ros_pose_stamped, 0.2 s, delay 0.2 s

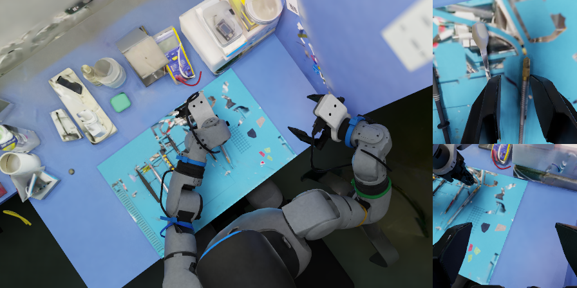R 158 -278 192, 73 32 -60, 36 -93 -5, 82. L 287 -94 51, 32 -1 -95, -13 -99 -3, 27. Camera 168 -44 984, 6 -4 -100, -59 -81 0
right_pose: {position: {x: 0.1575, y: -0.2779, z: 0.1917}, orientation: {x: -0.882, y: -0.155, z: -0.434, w: 0.105}}
right_gripper: {position: 0.0818}
left_pose: {position: {x: 0.2873, y: -0.0940, z: 0.0506}, orientation: {x: -0.984, y: 0.068, z: -0.162, w: 0.005}}
left_gripper: {position: 0.0273}

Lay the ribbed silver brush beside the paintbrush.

right_pose: {position: {x: 0.1575, y: -0.2778, z: 0.1918}, orientation: {x: -0.882, y: -0.155, z: -0.433, w: 0.105}}
left_pose: {position: {x: 0.2731, y: -0.1019, z: 0.0515}, orientation: {x: -0.990, y: 0.077, z: -0.120, w: -0.004}}
left_gripper: {position: 0.0285}
